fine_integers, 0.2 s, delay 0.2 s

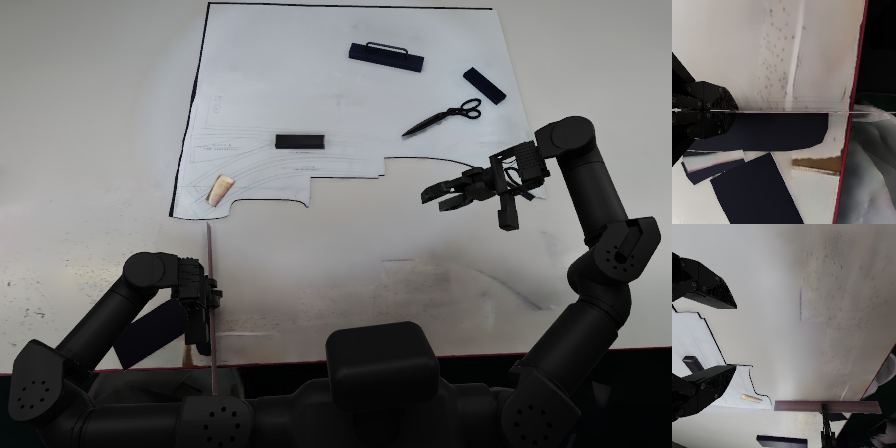R 480 -194 190, 0 69 -73, 0 73 69, 72. L 279 386 29, -1 8 -100, -11 99 8, 3. Camera 52 52 1141, 37 -1 -93, -4 -100 -1
47961,-19371,19012,-24,29174,11588,7230,27926,38567,2871,1753,-31283,-1193,256

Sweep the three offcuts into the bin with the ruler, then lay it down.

47952,-19368,19016,-32,29173,11600,7228,28117,38656,3008,1736,-31345,-1214,140
